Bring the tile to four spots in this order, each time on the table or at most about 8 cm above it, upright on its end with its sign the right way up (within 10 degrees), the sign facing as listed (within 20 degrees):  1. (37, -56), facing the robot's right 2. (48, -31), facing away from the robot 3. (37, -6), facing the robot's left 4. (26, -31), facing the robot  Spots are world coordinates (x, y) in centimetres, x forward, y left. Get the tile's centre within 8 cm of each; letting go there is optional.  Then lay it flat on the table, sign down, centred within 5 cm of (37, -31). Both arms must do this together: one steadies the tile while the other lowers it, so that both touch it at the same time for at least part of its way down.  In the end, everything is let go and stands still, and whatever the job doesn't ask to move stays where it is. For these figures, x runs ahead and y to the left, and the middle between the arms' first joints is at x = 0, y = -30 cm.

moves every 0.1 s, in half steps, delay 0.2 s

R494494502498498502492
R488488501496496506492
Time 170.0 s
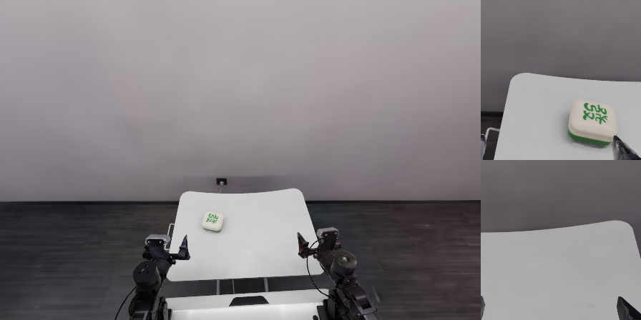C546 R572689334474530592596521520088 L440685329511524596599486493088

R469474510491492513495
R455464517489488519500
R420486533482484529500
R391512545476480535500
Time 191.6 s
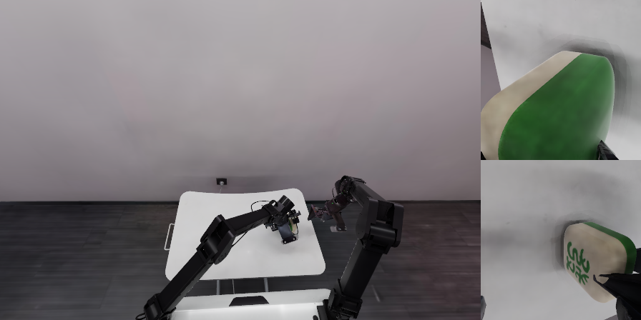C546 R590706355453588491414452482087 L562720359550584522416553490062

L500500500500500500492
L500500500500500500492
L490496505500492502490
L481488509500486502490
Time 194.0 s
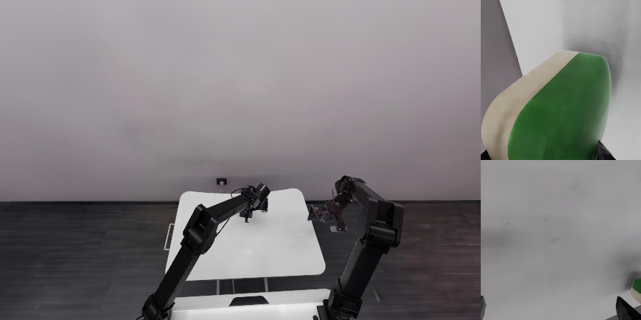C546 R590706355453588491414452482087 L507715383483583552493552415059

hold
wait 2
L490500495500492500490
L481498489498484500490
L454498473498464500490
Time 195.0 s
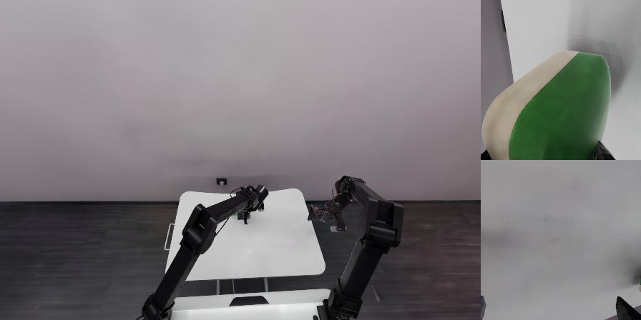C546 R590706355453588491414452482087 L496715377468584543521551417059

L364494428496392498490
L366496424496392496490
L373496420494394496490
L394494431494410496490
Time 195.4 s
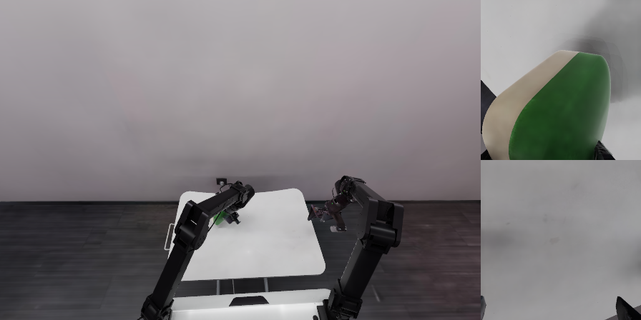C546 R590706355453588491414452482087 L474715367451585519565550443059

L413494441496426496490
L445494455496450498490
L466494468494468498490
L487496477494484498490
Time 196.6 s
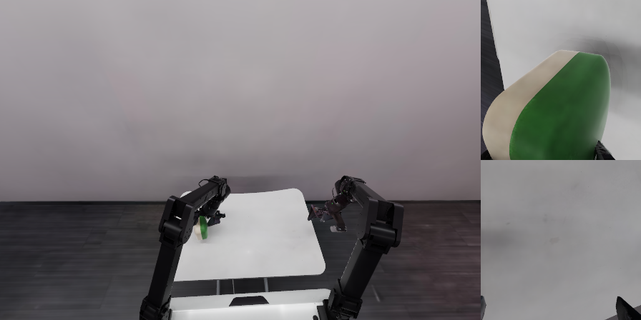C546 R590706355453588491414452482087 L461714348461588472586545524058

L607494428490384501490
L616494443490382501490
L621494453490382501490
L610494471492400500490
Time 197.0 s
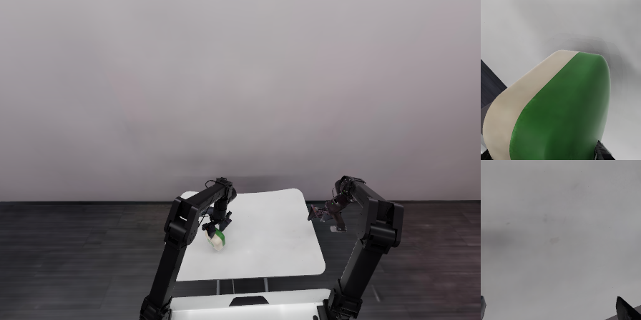C546 R590706355453588491414452482087 L481714337491588454550544575058

L595490482494416500490
L565492488494442500490
L545492489492460500490
R490502505500500502492 L521492489492480500490
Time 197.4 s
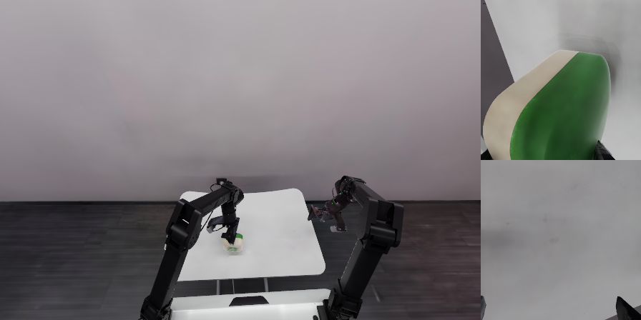C546 R590706355453588491414452482087 L499715335515588456505544590058

R479504509500498506492 L509490489492490498490
R451510521499494514485 L504492494496502496490
R426516532499492522485 L508492500500508496490
R393522544498488530485 L515496521512524493490
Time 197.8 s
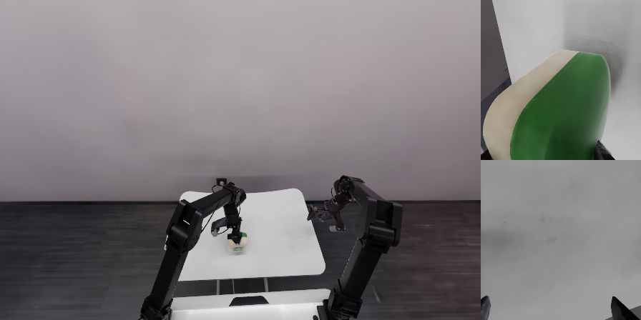C546 R586707356451587489416450480075 L501715336519588457498544590058

R375524552500486536485 L520502533519536491490
R362526556500484540485 L527506556531554488490
R360524558497486542485 L532508572541566484490
R362522556497486542485 L533510580547572485490
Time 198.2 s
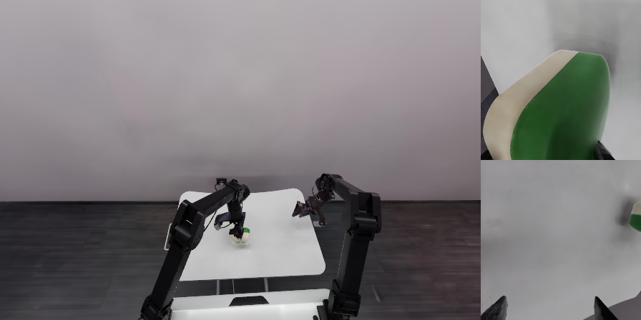C546 R567711363439577483428436473054 L505714343517593466514532594058

R363520552495484542485 L533512584547574485490
R383516541494486536485 L528512572541564486490
R404512530494490530485 L523512557533554488490
R437504520495494522485 L516508537521538491490
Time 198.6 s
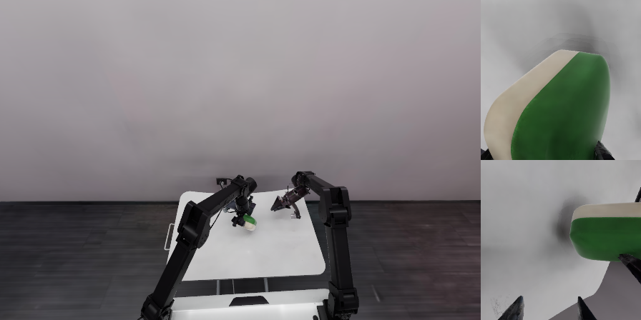C546 R542717375425560474449421466032 L512716360516598490554500584058

R459500514497498516485 L509506525514526495490
R482498505497500510488 L504502508504514498490
R492496504498502506491 L502502500500508498490
R494496500498502506494 L498502492
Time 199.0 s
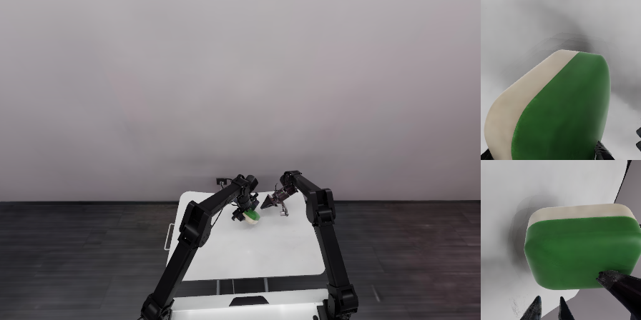C546 R531719378420551470459416465006 L514717368520598501571485569058

R494498500 L498502492
R496498502 L500500492
R496496502 L500500492
R496498502 L500498494
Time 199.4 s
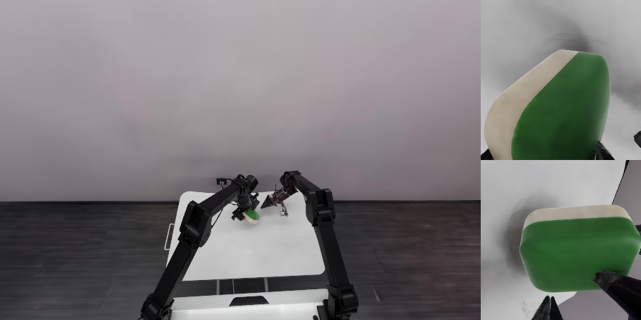C546 R531719378419551470460415466000 L514718368520598501571485569058

L498498494
L500498496
hold
hold
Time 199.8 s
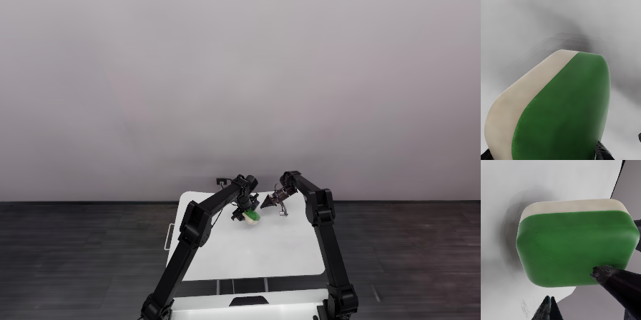C546 R530719378418549470461414466000 L514718367520598499572486568058

hold
R494506498 L500498500
R488510495 L500502500
R471522490 L500506500500498498490
R457530487 L498510500
R462522492 L500508504
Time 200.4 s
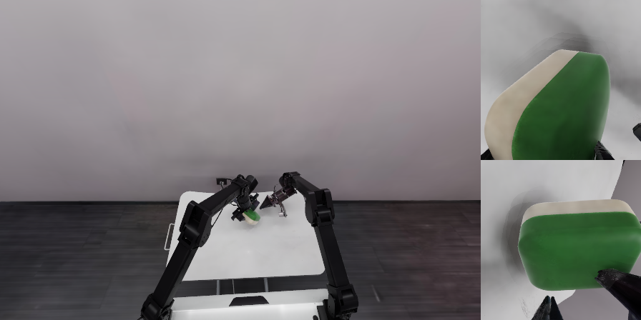C546 R529721378418549470461414467000 L514718367520598499572486568058

R476508499 L500506506502498496490
R490498503 L504502506
R496494504 L506500504
R496492502 L506498506
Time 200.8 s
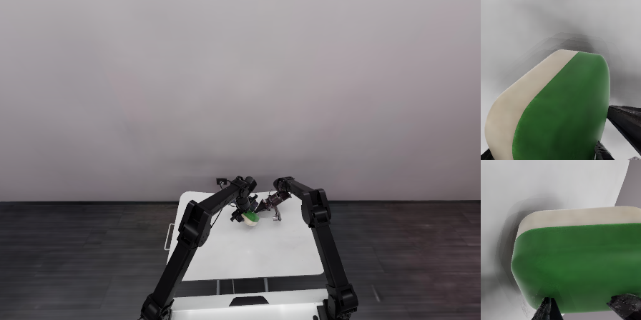C546 R523726376418549470461414467000 L513720366520598499572486568058

R496492500 L506500504
R496492502 L506500504
R496492500 L506500504
R498492500 L504498504
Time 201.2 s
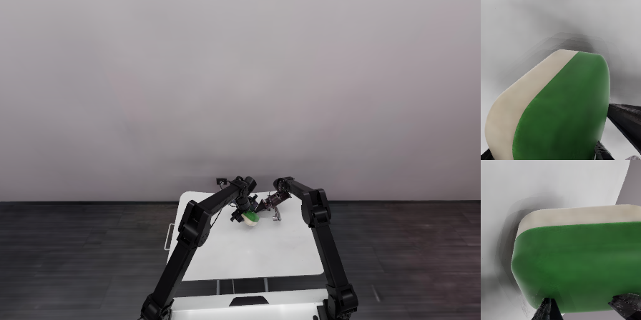C546 R523726376418549470461414467000 L513720366521598499571485568058

R498496500 L504498504
L502500502
hold
R496498496 L500500500504500496490
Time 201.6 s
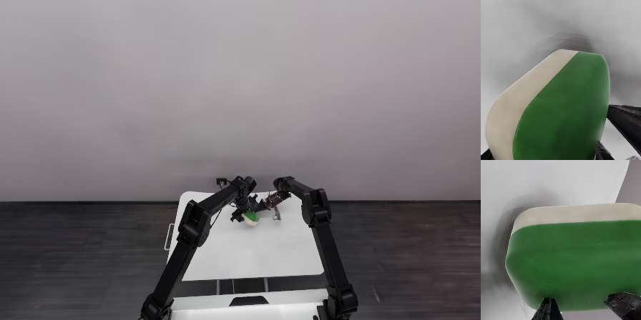C546 R523725376418549470461414466000 L514720367521598499571485568058

R496498496 L496502496508500493490
R493496492 L491506491517500483490
R491496489 L489508489526500476490
R487496485 L483514485540500466490
R483496485 L481520485549500459490
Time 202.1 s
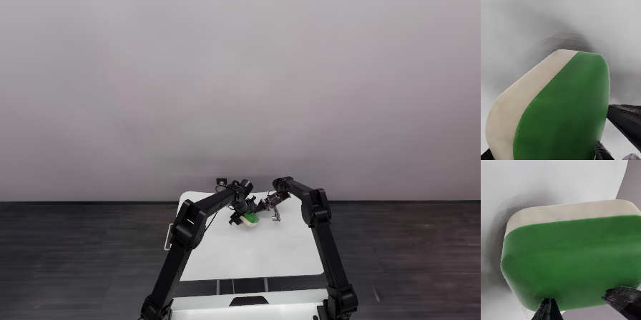C546 R521724374419549469461414467000 L512721364531595508569472567057

R483498485 L483522487553500455490
R483498485 L485524491555500453490
R487500487 L488518495548500461490
R489502491 L490514499540500468490
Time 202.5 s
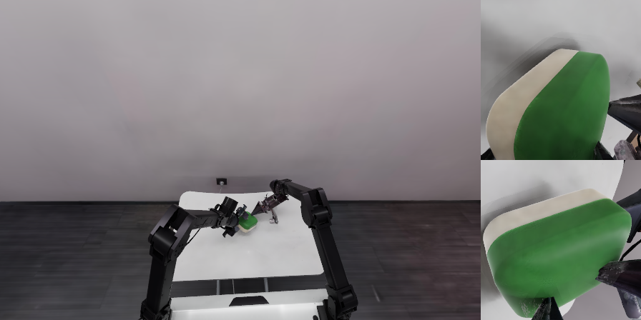C546 R517723370418549469461414467000 L508726359556575536554434552057

R494504496 L494508504527500480490
R498504498 L496504504519498487490
R500498502 L498498504510498493518
R502492502 L500494506506498496518
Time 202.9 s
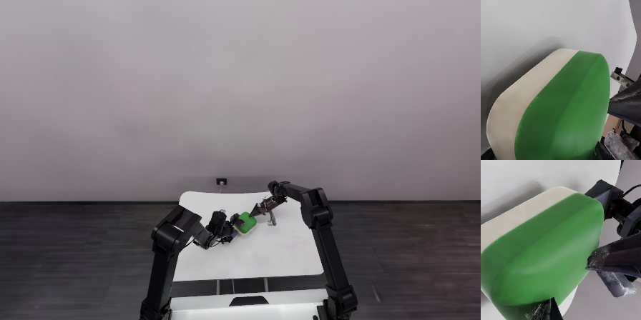C546 R515722368418548469461414467000 L506728358566559547544419539057

R504494502 L500496504502498500512
R506500502 L496504500
R508504504 L496506500
R508504504 L494510498
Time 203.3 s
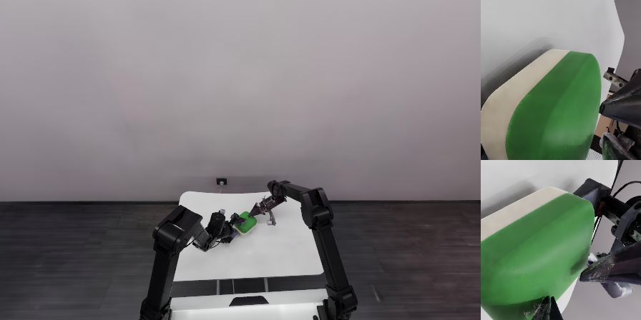C546 R514721368418548469462414466000 L507726359568554549541416536074

R508504504 L494510498
R508504504 L494510498
R506504504 L496510498
R504504504 L496508498
R504502504 L496506498
L498506498
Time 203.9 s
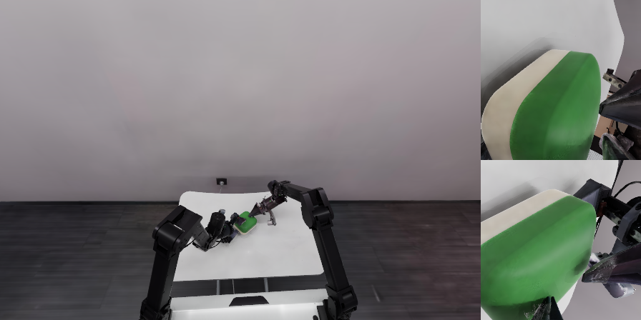C546 R515721368418549470461414467000 L507726359567555549542417536074

L498504500
hold
hold
R502494500 L496494496500500500514
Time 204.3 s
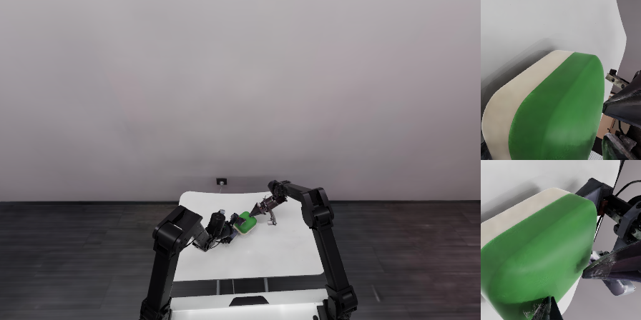C546 R515721368418549470461414467000 L506727358567556549542417537074

R506488502 L493486492500500500514
R516470505 L479462479500500498508
R526454508 L470442470
R539444510 L460434459
